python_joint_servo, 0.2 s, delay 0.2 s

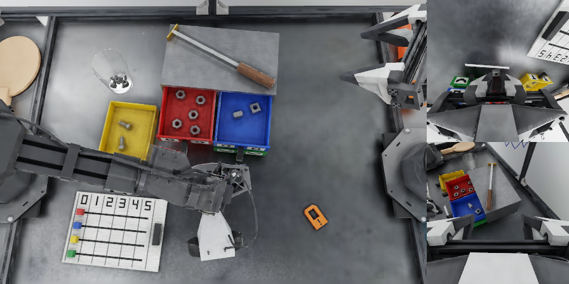R joints -29 -49 47 -3 40 2, 141 -220 265, 40 68 -62, 87 -50 1, 76. L joints -9 27 -3 16 72 67, -13 22 48, 28 7 -96, -14 99 3, 18. Camera -127 -1 688, 29 1 -96, 0 -100 -1
right.servo_j([-0.511, -0.857, 0.827, -0.047, 0.692, 0.035])
right.gripper.move(0.076)
left.servo_j([-0.158, 0.479, -0.044, 0.280, 1.259, 1.177])
left.gripper.move(0.018)

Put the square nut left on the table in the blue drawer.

left.servo_j([-0.048, 0.534, -0.429, 0.311, 1.515, 1.350])
left.gripper.move(0.000)
